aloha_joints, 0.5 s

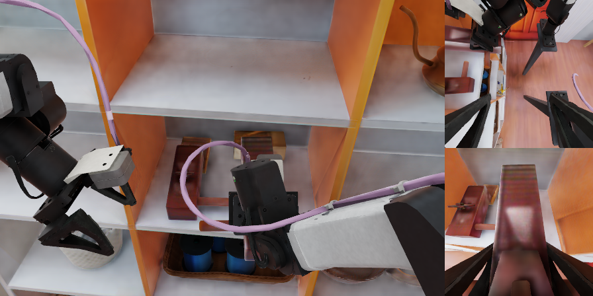R joints 33 83 31 15 24 17, 343 -78 109, 83 5 -56, 7 -100 2, 64. L joints 5 79 68 -90 40 98, 191 126 218, -9 -66 -75, -100 3 9, 89. Camera -132 -48 617, 78 7 -62, 8 -100 0
[0.084, 1.372, 1.187, -1.570, 0.706, 1.709, 0.99, 0.579, 1.450, 0.533, 0.258, 0.424, 0.290, 0.71]

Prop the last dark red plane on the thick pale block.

[0.084, 1.372, 1.187, -1.570, 0.706, 1.709, 1.00, 0.505, 1.755, 0.760, 0.435, 0.399, 0.247, 0.25]
